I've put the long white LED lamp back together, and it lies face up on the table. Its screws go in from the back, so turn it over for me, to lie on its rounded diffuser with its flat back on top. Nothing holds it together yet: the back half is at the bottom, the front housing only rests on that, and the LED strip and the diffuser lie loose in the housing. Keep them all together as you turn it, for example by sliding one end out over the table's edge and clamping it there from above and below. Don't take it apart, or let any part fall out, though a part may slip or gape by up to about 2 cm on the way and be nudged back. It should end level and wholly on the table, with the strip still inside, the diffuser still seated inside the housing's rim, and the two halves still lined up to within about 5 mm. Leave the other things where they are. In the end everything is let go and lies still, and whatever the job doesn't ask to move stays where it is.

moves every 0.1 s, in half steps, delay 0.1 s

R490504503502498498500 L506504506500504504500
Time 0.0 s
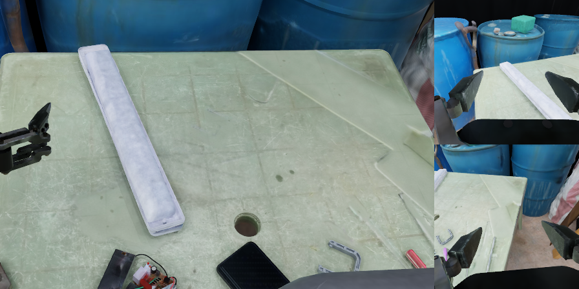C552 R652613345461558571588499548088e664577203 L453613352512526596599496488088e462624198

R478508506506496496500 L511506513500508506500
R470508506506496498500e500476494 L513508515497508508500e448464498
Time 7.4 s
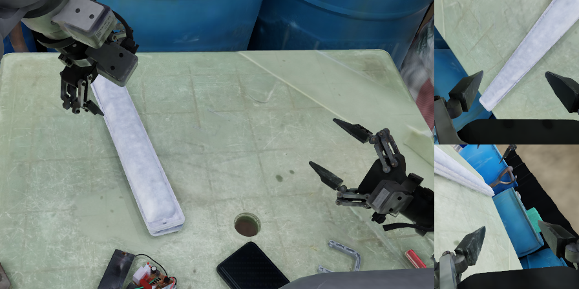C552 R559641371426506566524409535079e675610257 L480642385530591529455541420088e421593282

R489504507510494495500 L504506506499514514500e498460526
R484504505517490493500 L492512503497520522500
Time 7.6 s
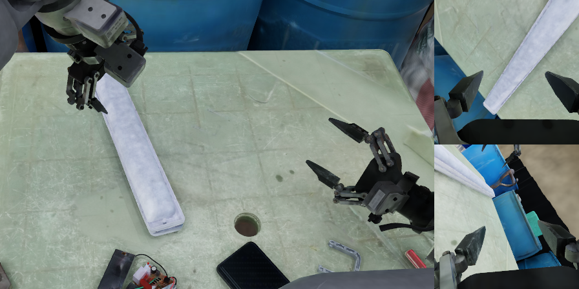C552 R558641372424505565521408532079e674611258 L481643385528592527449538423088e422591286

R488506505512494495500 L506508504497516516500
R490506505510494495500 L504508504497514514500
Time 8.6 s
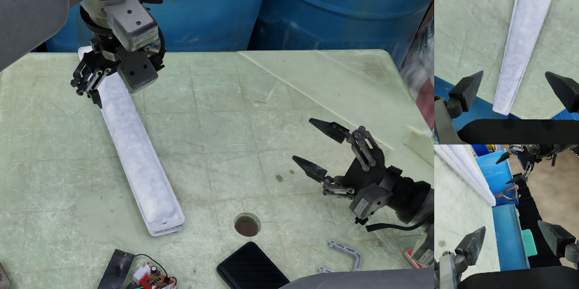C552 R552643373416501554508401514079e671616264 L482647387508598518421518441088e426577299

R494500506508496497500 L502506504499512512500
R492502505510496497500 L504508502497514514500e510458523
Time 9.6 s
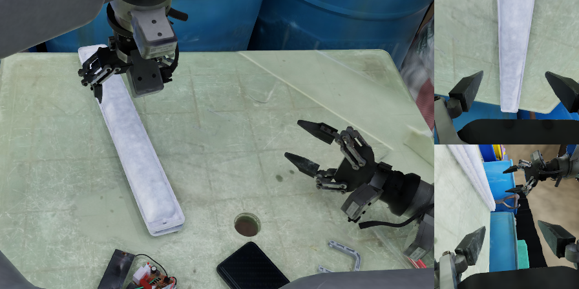C552 R549644374412499547501400500079e668619268 L482649388493598516410501456088e431564307

Le500488500
hold
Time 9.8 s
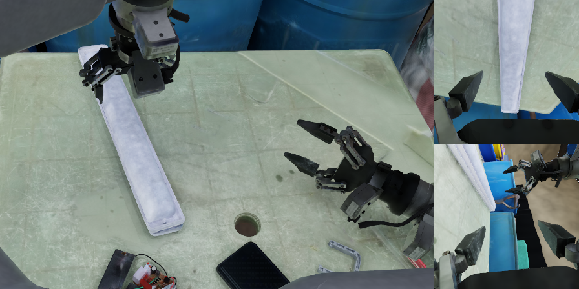C552 R548644374412499547500400500079e668619268 L482649388493599516410500457088e431564308

hold
hold
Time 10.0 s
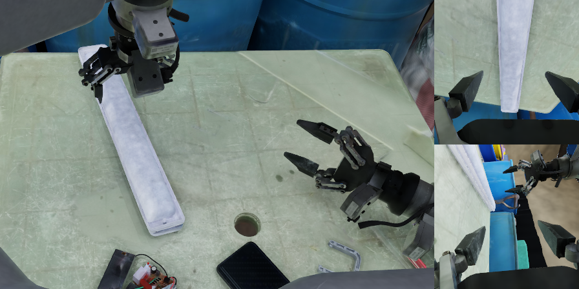C552 R548644374412499547500400500079e668619268 L482649388493599516410500457088e431563308

hold
L496528504
L491558507500500498500
L492578501498500498487
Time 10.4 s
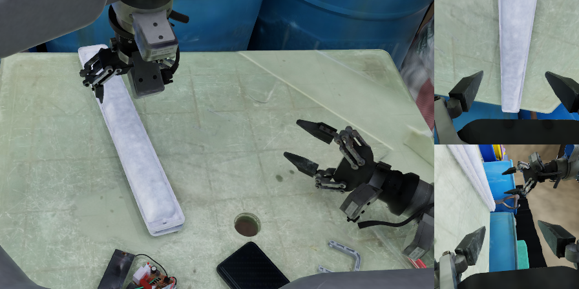C552 R548644374412499547501400500079e668619268 L482652390493598517410501457088e431565308

L494574500498500500488e507514509
L498564500498500500491e511508511
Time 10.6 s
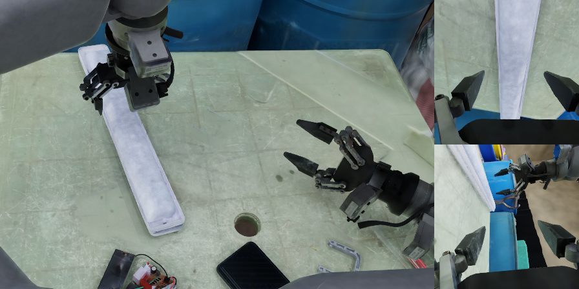C552 R548644374412499547501400500079e668619268 L481660390494598516410502457082e432567308

L494538500
L494530502500500502495
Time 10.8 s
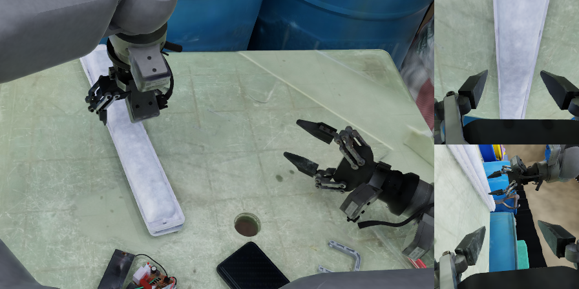C552 R548644374412499547501400500079e668619268 L481665390494599516410502457076e433568309

L498532502500500500495
L498534498
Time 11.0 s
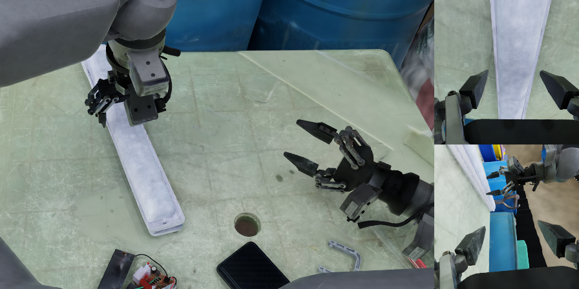C552 R548644374412499547501400500079e668619268 L481667391494598516410501457075e433569309

L496528500
L498518500
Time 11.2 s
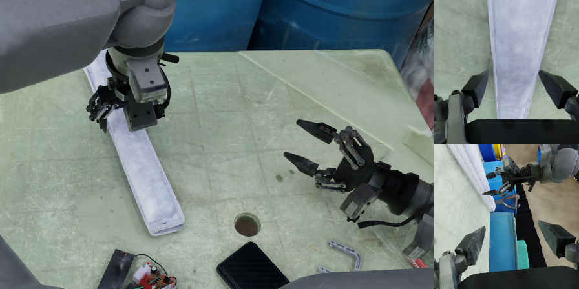C552 R548644374412499547501400500079e668619268 L481671391494599516410502457072e434570310

L500514498
L498514500
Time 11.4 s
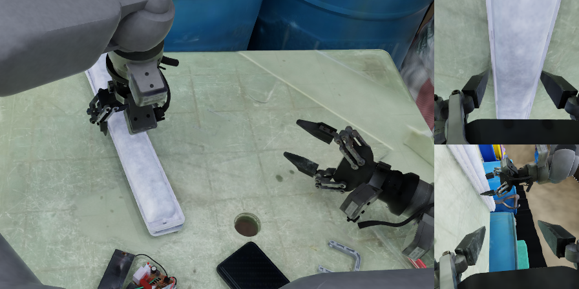C552 R548644374412499547501400500079e667619268 L481673391494599516410502457072e434571310

L500518500
L498518500
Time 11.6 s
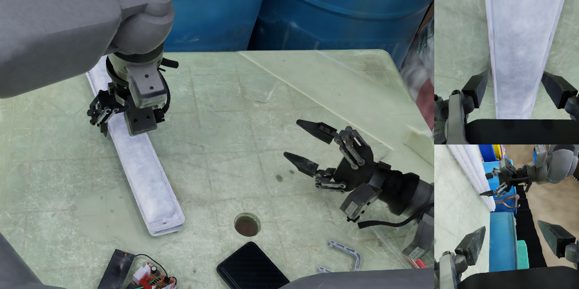C552 R548644374412499547501400500079e667619268 L481674391494599516410502457072e434572310

L498514498
L498510498
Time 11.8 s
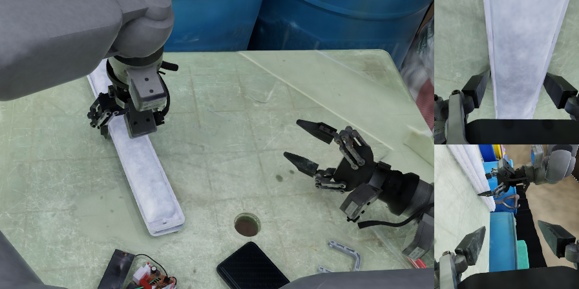C552 R548644374412499547501400500079e667619268 L481675391494599516410502457072e434572310

L498508498
L498508498
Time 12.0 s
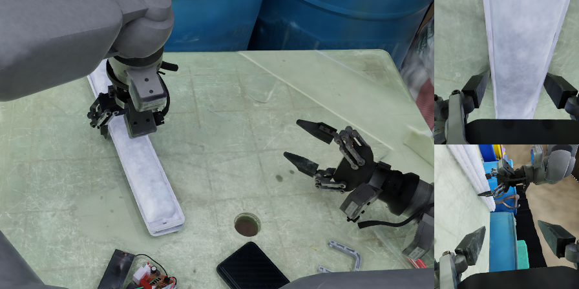C552 R548644374412499547501400500079e667619268 L481675391494598516410502457072e435572311

L498508496
L498508496
L498508496
L498508494
L498508494
L498508494
L498502494498500500460
L498498494498500500460
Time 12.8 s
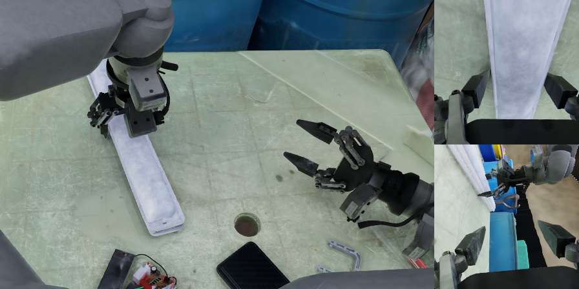C552 R548644374412499547501400500079e667619268 L481675392494598516410502457068e435572311

L502500494500500500460
L500502494500500500460
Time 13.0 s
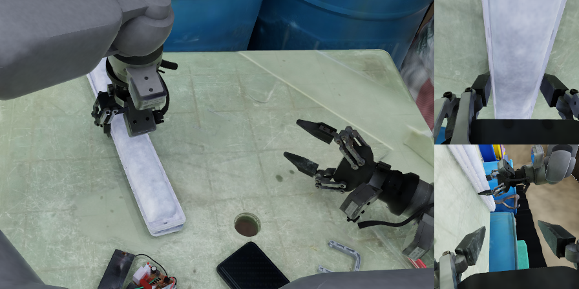C552 R548644374412499547501400500079e667619268 L480675392494598516410501456059e435572311

L500492496498500500460
L498482498498500500460
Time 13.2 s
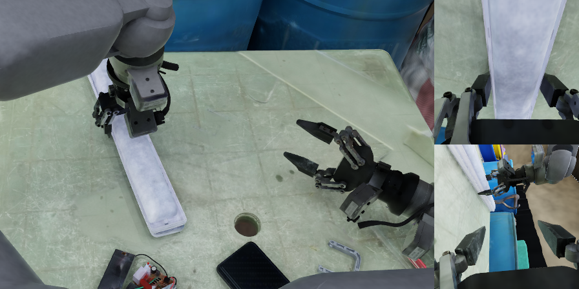C552 R548644374412499547501400500079e667619268 L481675391494599516410501456059e434572311

L503462508
L507446515
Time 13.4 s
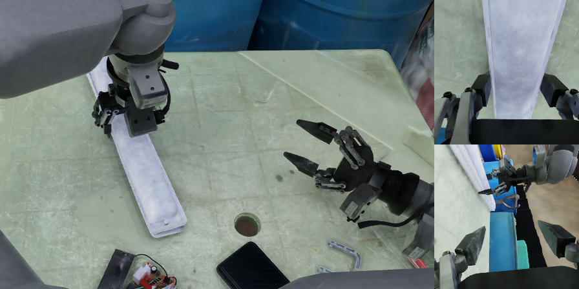C552 R548644374412499547501400500079e667619268 L481673390494599515410501456059e434571311

L514442525502486500490
L518450527502474500490
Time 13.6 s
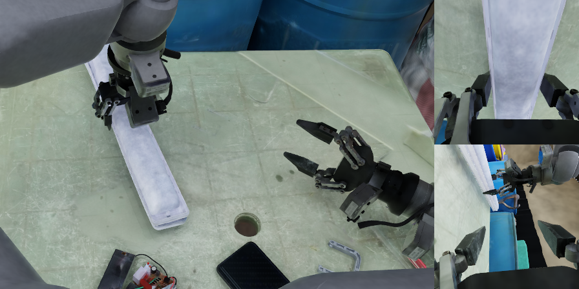C552 R548644374412499547501400500079e667619268 L481668392493599514411500454059e435569311

L522456530502470500490
L518460531502470500490
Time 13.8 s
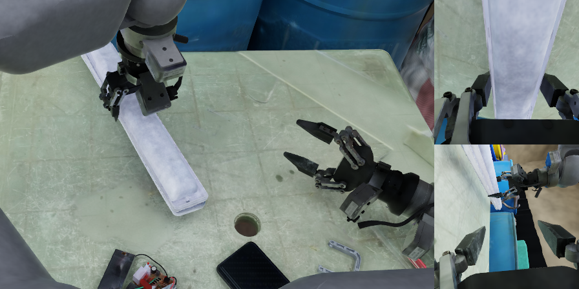C552 R548644374412499547501400500079e667619268 L484664394492599514416500445059e438568314

L520462533502470500490e536468531
L520466533502470500490e538462531
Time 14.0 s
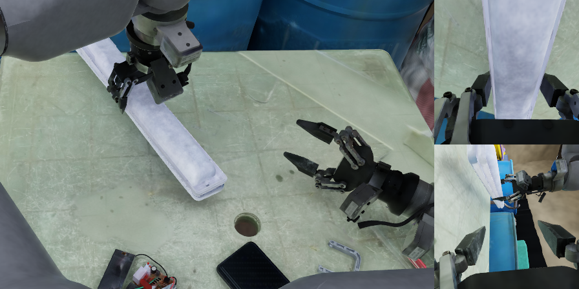C552 R548644374412499547501400500079e667619268 L486661396490599513423501436059e441566317

L512466533502470502490
L510470527500470502490
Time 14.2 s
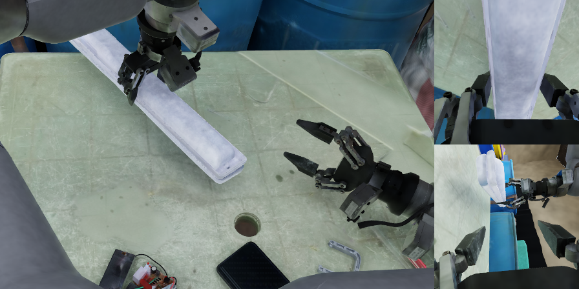C552 R548644374412499547501400500079e667619268 L488658399490599512429501430059e444564320

L510472525502470500490
L512470523502470498490e531466518
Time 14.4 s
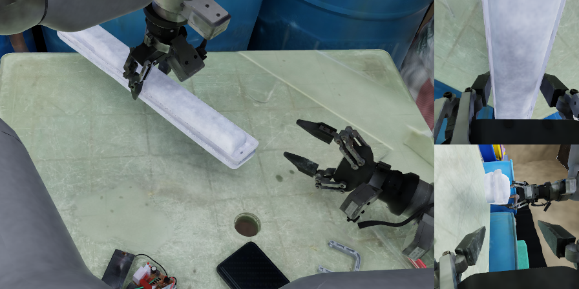C552 R548644374412499547501400500079e667619268 L490656401487599510439500421059e449562323

L505472514500474500490e525458514
L493474514502480504490
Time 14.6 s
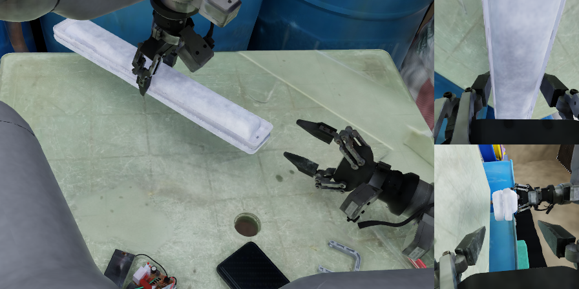C552 R548644374412499547501400500079e667619268 L492653403487599508448501415059e451560324

L494486506502490502490
L496494502
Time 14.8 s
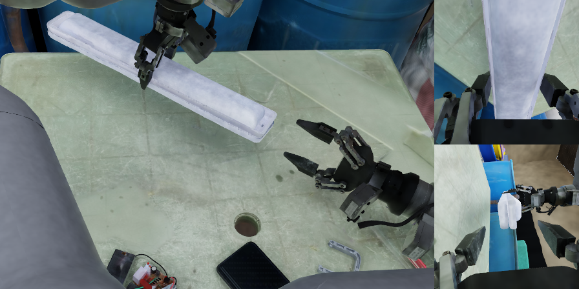C552 R548644374412499547501400500079e667619268 L491651404486599508453501412059e453558325

L498496502
L498496502
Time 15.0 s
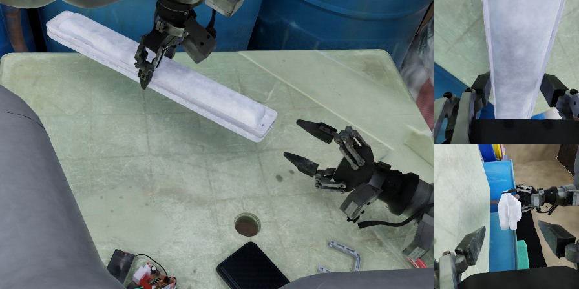C552 R548644374412499547501400500079e667619268 L491651404486599508453501411059e453557325

L496496502
L496496502
L498498502
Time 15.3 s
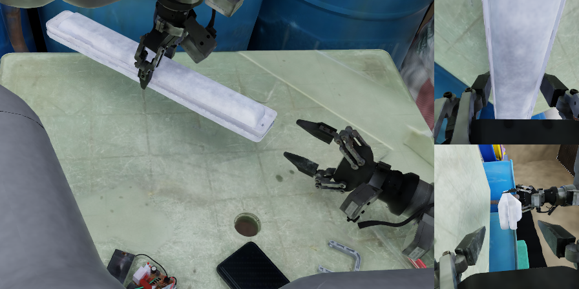C552 R548644374412499547501400500079e667619268 L491651404486599508454501411059e453557325

hold
hold
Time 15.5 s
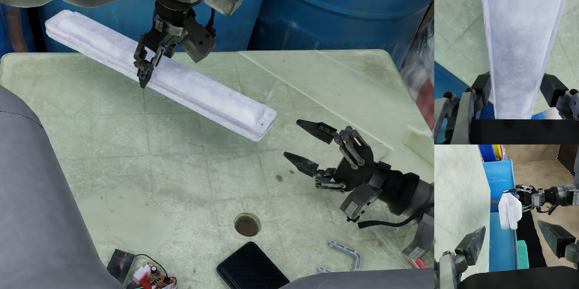C552 R548644374412499547501400500079e667619268 L491651404486599508454501411059e453557325

R490500505498500500494
R479498509498500500494
R473496512
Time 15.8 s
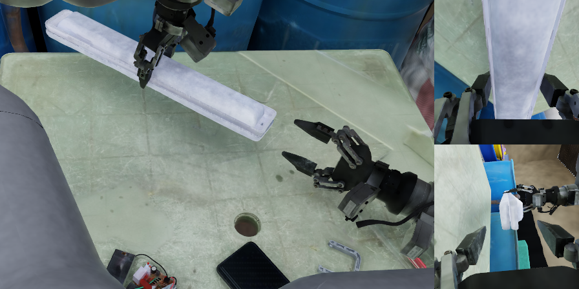C552 R547644375412500547500400500076e667620269 L491651404486599508454501411059e453557325

R471496512 Le508472503
R473498514500502498500 Le510466503
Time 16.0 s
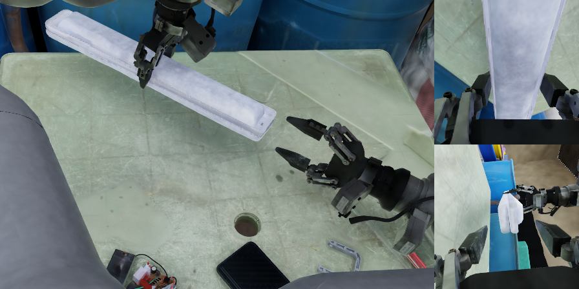C552 R544644376412500547500400501074e665622270 L491651404486599508454501411059e453556325

R483498509 L494496502
R481496507500500500493
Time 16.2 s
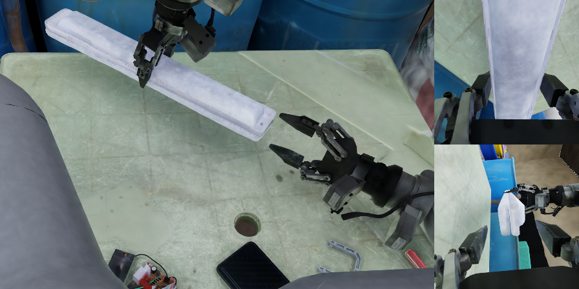C552 R542644377412501548500400501074e663623271 L491651404485598509454501411059e454554325

R475498510500500500493
R471498512500500502495 Le510472503
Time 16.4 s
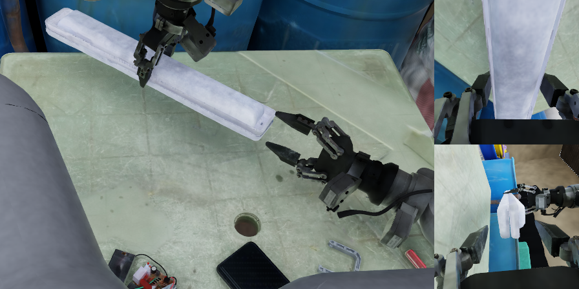C552 R541644378412501548499400501072e663624272 L491650404485599509453501412059e454554325

R473498514 Le512468503
R473500514 L496496504
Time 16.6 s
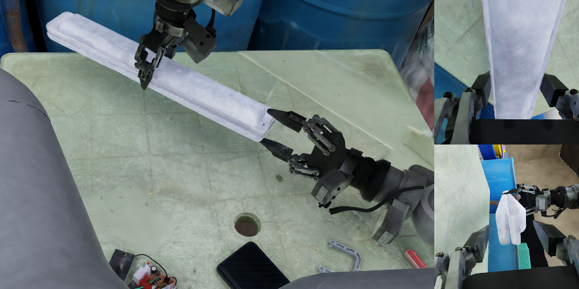C552 R537644379412500548500400501067e660626273 L491651404486599508454501411059e455552326

R473500514
R473500514
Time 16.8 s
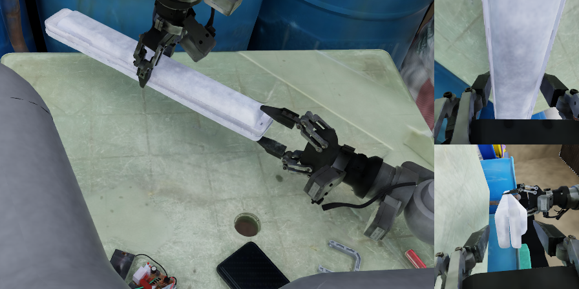C552 R535644380412500548500400501067e658627274 L491651404485599509454501411059e455551326

R481500511
R481498511 Le510476501
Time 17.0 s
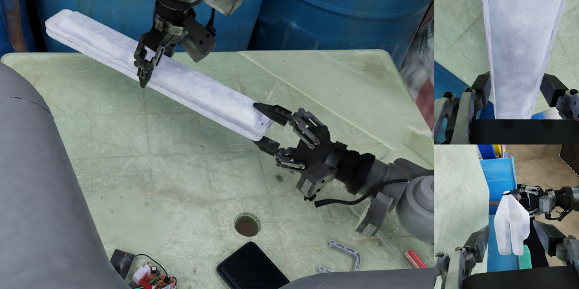C552 R532644382412500548500400501067e656629276 L491651404485599508454501411059e455550326

R477500512 Le512476501
R473500514 L494498502
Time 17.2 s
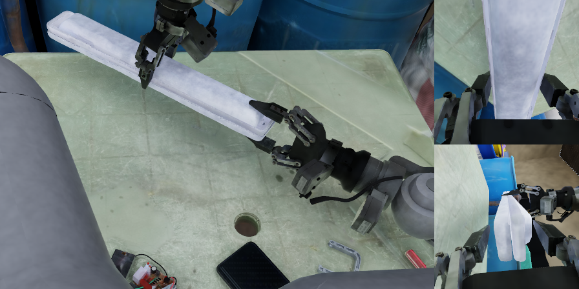C552 R531644383412500548500400501067e655630277 L492651404486599508454501411059e456549326

R473500514
R479500513
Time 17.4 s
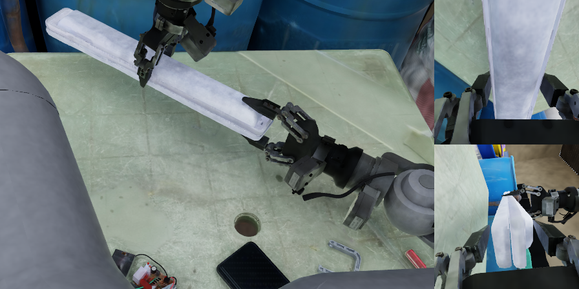C552 R528644384412500548500400501067e652631279 L491650404485599509453501412059e457548326

R479500511500500500495
R477500512500500498495
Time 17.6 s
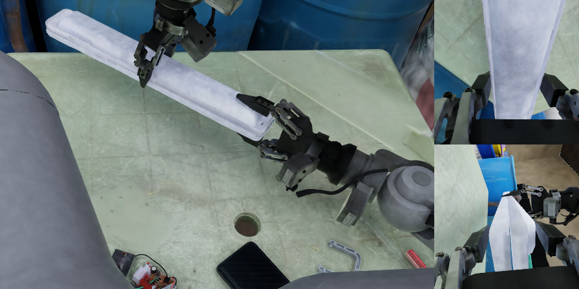C552 R526644386412500548500400501067e650632280 L491651404485599508454501411059e457548326

R481500509 Le510482501
R490498505 Le510480501
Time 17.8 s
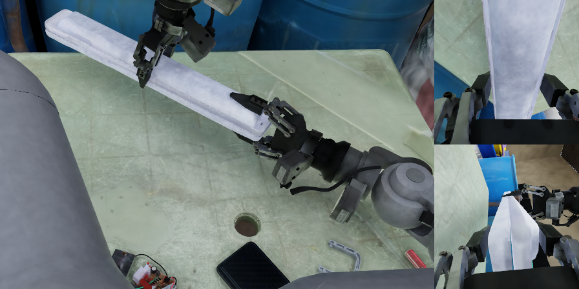C552 R524644386412501548500400501063e649633281 L491651404485599508454501411059e457548326

R498502504500500500460
R500500502500500500460
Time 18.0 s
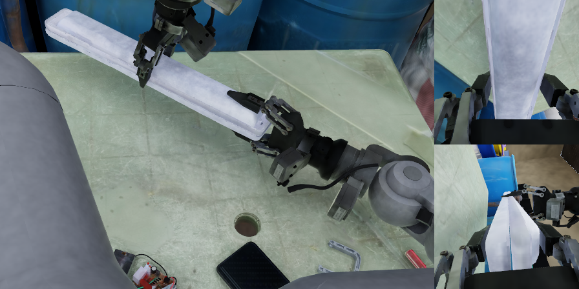C552 R523644387412501548500400501057e648633282 L491651404485599509454501411059e458546326

R500500500500500500460
R500504500500500500460
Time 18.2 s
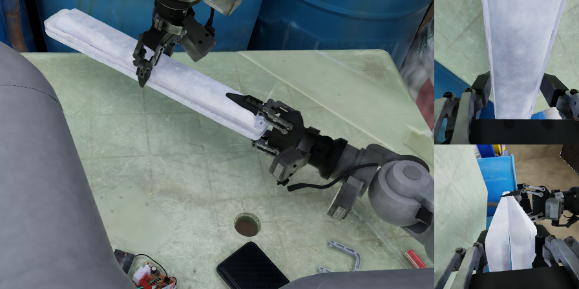C552 R523643387412500548500400500046e648633282 L491651404485599509454501411059e458545326

R500502500500500500460
R500502500498500500460
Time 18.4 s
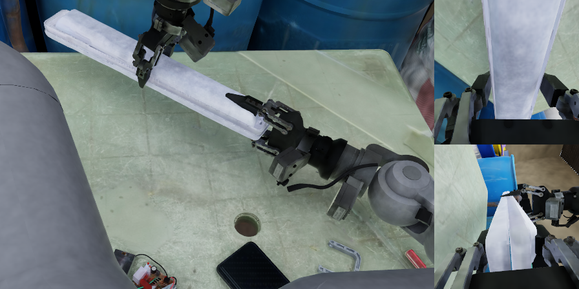C552 R523643387412500548500400500046e648634282 L490651404485599509454501411059e458545326

hold
hold
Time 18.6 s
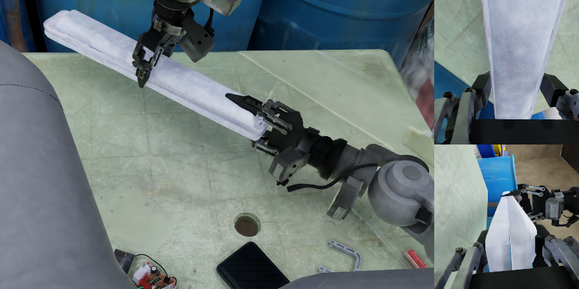C552 R522643387412500548500400501046e648634282 L490651404485599508454501411059e458545326

L504500500500500500523
L504500500500500500523
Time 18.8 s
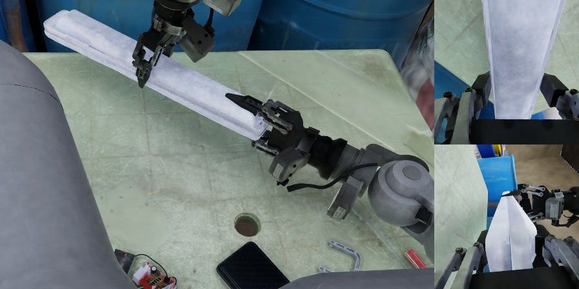C552 R523643387412500548500400501046e648634282 L490651404485599508454501411060e458545326

L502500500500500500520
R498490498 L494502500500498500507
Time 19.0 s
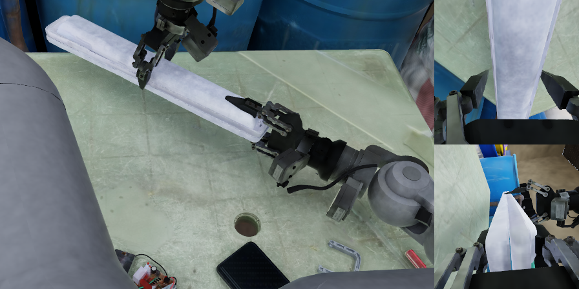C552 R523645387412502548499400502046e648634282 L492650404486599509453501412074e458545326

R498490498 L494502500
R500494500 L496502500
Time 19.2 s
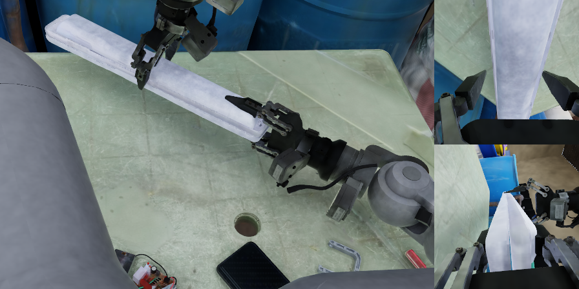C552 R523644387412501548499400502046e648634282 L491650404486599509454501411081e458545326

hold
hold
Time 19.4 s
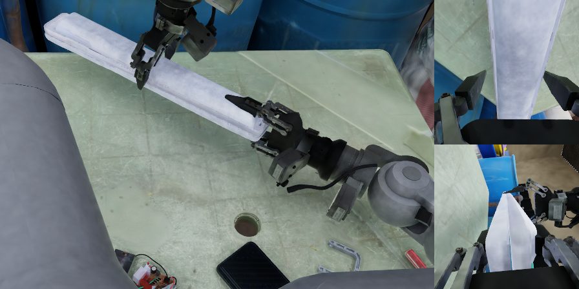C552 R522644387412501548500400501046e648634282 L491650404486599509454501411081e458545326

L500490498
L502478498
L504468498
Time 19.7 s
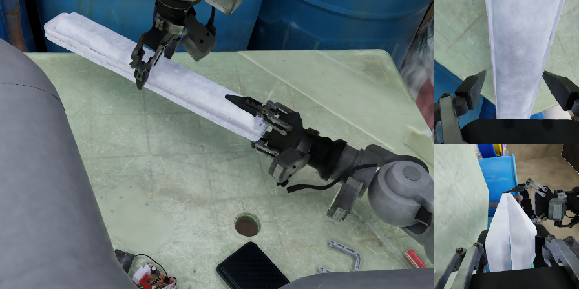C552 R522644387412501548500400501046e648634282 L491650404485599508454501411081e458544326

L506466498
L506468496
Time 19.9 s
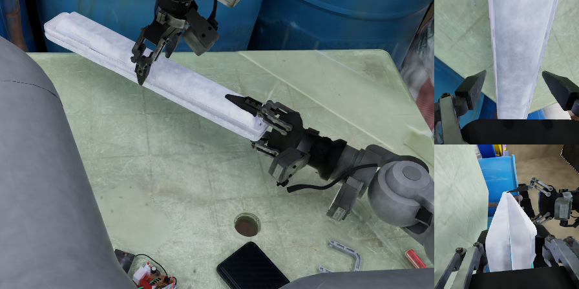C552 R523644387412501548500400501046e648634282 L491647404485599508454501411081e458543325

L506468496
L504472498
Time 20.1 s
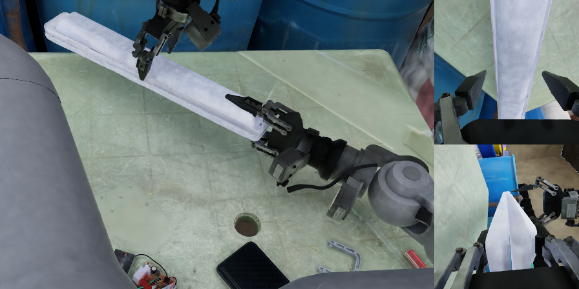C552 R523644387412501548500400501046e648634282 L492644403485599508454501411081e458541325

R500500500494500504490 L504472498e508472495
R500498500487500507490 L504472498e508468495
